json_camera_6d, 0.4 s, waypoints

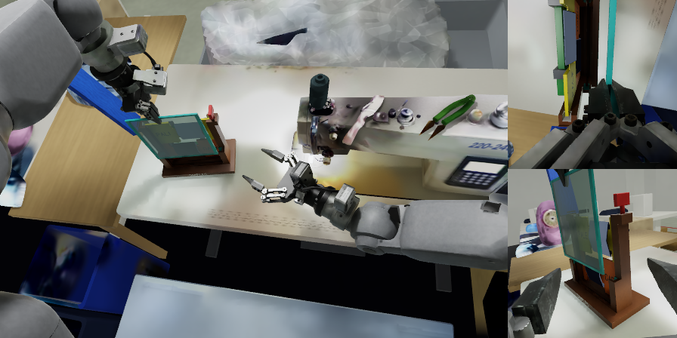R 2 -12 794, -82 -44 37, 55 -78 29, 78. L -216 -109 771, 24 43 87, 0 90 -45, 4. Camera 870, -16 -44 -88
{"right": {"position": [0.002, -0.012, 0.794], "rotation": [-0.161, -0.442, -0.882, 0.551, -0.782, 0.291], "gripper": 0.078}, "left": {"position": [-0.216, -0.109, 0.771], "rotation": [0.972, -0.106, -0.212, 0.001, 0.895, -0.446], "gripper": 0.004}}

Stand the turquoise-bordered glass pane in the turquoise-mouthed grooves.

{"right": {"position": [0.002, -0.013, 0.795], "rotation": [-0.159, -0.440, -0.884, 0.550, -0.783, 0.291], "gripper": 0.078}, "left": {"position": [-0.214, -0.124, 0.778], "rotation": [0.971, -0.102, -0.215, -0.003, 0.898, -0.439], "gripper": 0.000}}
